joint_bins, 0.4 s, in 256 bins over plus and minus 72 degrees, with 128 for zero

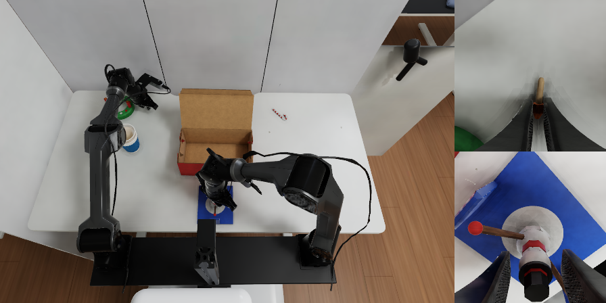R joints 63 110 -65 -1 52 107, 152 -2 63, -3 0 -100, -71 -71 2, 41. L joints 2 156 -141 -11 68 38, 572 289 15, 20 -14 -97, -55 -83 0, 8. Camera -143 -25 933, 48 -2 -88, -1 -100 1

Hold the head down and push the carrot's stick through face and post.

128 128 128 128 128 128 104 128 120 141 128 124 129 7
